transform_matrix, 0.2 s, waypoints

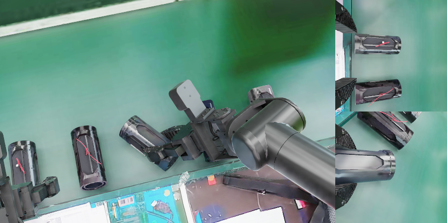R 495 -53 38, 35 55 -76, 54 -78 -32, 55. L 432 225 162, 44 -1 -90, -4 -100 0, 80. Camera 156 15 976, 40 -12 -91, -28 -96 0
right matrix: 0.768 0.537 0.349 0.495 0.293 -0.779 0.554 -0.053 0.570 -0.323 -0.756 0.038; gripper: 0.055
left matrix: 0.896 -0.036 0.443 0.432 -0.034 -0.999 -0.013 0.225 0.443 -0.004 -0.897 0.162; gripper: 0.080

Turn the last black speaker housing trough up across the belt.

right matrix: 0.765 0.540 0.350 0.492 0.302 -0.782 0.546 -0.054 0.569 -0.312 -0.761 0.032; gripper: 0.070
left matrix: 0.896 -0.036 0.443 0.432 -0.034 -0.999 -0.012 0.225 0.443 -0.004 -0.897 0.162; gripper: 0.081
